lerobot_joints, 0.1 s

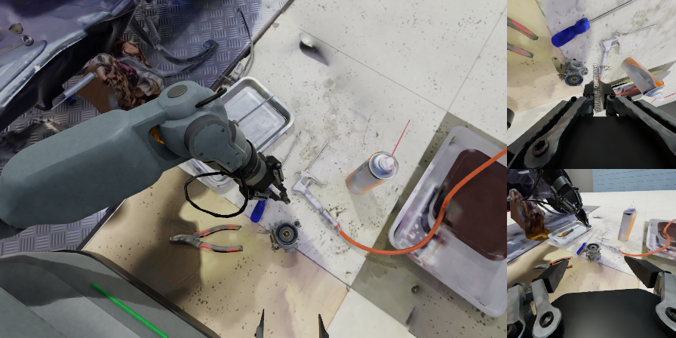R joints -124 67 36 97 13 30 -20, 172 -247 179, 82 39 -42, 43 -90 0, 101. L joints 57 -88 2 -89 -122 -11 -70, 359 -131 158, 9 -53 -85, 94 -24 25, 11. Camera 220 -132 750, 26 14 -96, 50 -87 1
{"right_j1.pos": -123.5, "right_j2.pos": 66.5, "right_j3.pos": 35.9, "right_j4.pos": 97.4, "right_j5.pos": 13.0, "right_j6.pos": 30.5, "right_j7.pos": -20.3, "right_grip.pos": 100, "left_j1.pos": 57.3, "left_j2.pos": -87.9, "left_j3.pos": 2.4, "left_j4.pos": -89.4, "left_j5.pos": -121.8, "left_j6.pos": -10.8, "left_j7.pos": -69.8, "left_grip.pos": 10}

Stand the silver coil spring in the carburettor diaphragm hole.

{"right_j1.pos": -123.5, "right_j2.pos": 66.5, "right_j3.pos": 35.9, "right_j4.pos": 97.4, "right_j5.pos": 13.0, "right_j6.pos": 30.5, "right_j7.pos": -20.3, "right_grip.pos": 100, "left_j1.pos": 60.2, "left_j2.pos": -88.6, "left_j3.pos": 1.2, "left_j4.pos": -89.8, "left_j5.pos": -127.6, "left_j6.pos": -15.4, "left_j7.pos": -67.3, "left_grip.pos": 3}
